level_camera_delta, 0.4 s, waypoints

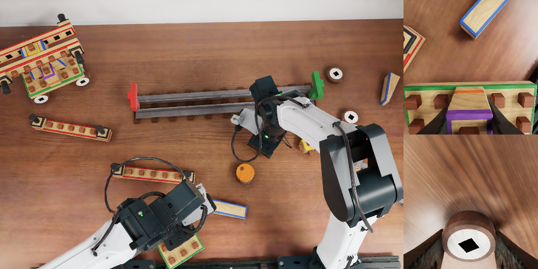R 166 878 300, 0 100 0, 57 1 82, 51. L -55 806 87, 21 97 13, 53 0 -85, 31. Camera 898, -1 94 35, 100 1 0

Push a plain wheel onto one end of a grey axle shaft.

R478439500507502518459 L498415501502496496469
